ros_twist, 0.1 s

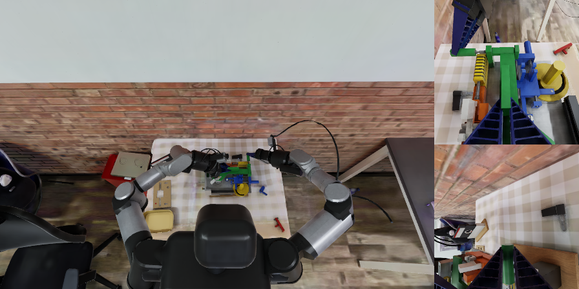R 506 -178 211, 47 68 -56, 1 -65 -76, 15. L 413 -69 238, 1 -82 -57, -100 -1 0, 10. Camera 25 -4 1296, 45 0 -89, -1 -100 0

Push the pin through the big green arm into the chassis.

right_twist: {linear: {x: -0.025, y: 0.000, z: 0.000}, angular: {x: 0.00, y: 0.00, z: 0.00}}
right_gripper: {position: 0.000}
left_twist: {linear: {x: 0.000, y: 0.000, z: 0.000}, angular: {x: 0.00, y: 0.00, z: 0.00}}
left_gripper: {position: 0.000}
